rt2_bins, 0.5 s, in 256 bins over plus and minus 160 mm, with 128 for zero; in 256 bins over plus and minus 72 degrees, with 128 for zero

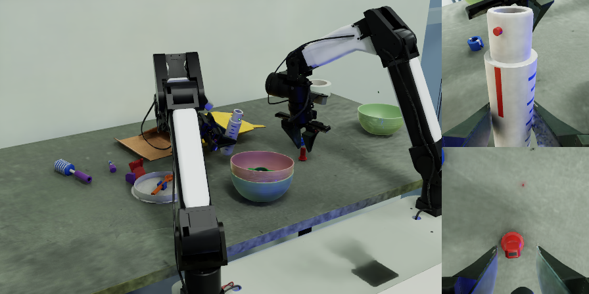R 368 -229 42, 3 -21 -98, -99 -16 1, 31. L 430 -31 87, -15 -90 -40, -95 25 -20, 33. Camera -640 667 592, 78 -49 -38, -53 -85 0

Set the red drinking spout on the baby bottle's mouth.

0 129 127 123 128 128 128 255 128 128 128 128 128 128 255
